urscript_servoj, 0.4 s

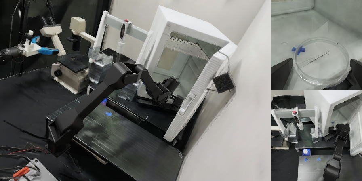R joints -24 131 88 18 -23 -10, 594 -187 90, 92 3 -39, 3 -100 -1, 82. Camera -313 -328 616, 79 29 -54, 50 -82 28
servoj([-0.4151, 2.2926, 1.5348, 0.3223, -0.4090, -0.1694])
rq_move(11)

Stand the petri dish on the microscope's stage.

servoj([-0.4146, 2.2730, 1.5470, 0.2875, -0.4088, -0.1694])
rq_move(25)
